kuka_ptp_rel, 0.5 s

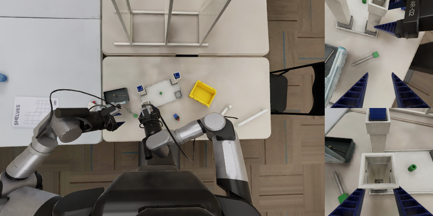R joints -67 -20 96 -115 -4 88 11, 323 62 96, 70 25 -67, 34 -94 1, 54. L joints -7 73 -13 -126 89 68 110, 256 202 155, 4 -51 -86, -84 -49 25, 50. Camera 299 0 849, 2 -4 -100, 0 -100 4

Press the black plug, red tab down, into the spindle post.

R: PTP_REL {A1 -1.75, A2 -5.05, A3 -7.36, A4 -4.56, A5 -18.91, A6 -1.35, A7 -7.55}
R: GRIP(45.3)
L: GRIP(51.5)
